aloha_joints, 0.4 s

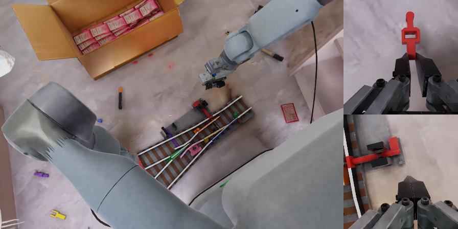R joints 19 60 -113 88 62 -17 -10, 377 -126 95, 2 26 -97, 99 -11 -1, 0. L joints -24 -70 150 -95 135 -30 10, 338 412 78, 22 34 -91, 87 -50 2, 10. Camera 151 199 1089, 21 -14 -97, -55 -84 0
[-0.418, -1.220, 2.620, -1.662, 2.353, -0.526, 0.169, 0.09, 0.339, 1.043, -1.964, 1.542, 1.086, -0.301, -0.171, 0.00]

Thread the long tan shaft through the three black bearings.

[-0.640, -1.144, 2.612, -1.804, 2.381, -0.358, 0.057, 0.00, 0.371, 1.002, -1.985, 1.563, 1.104, -0.290, -0.161, 0.00]
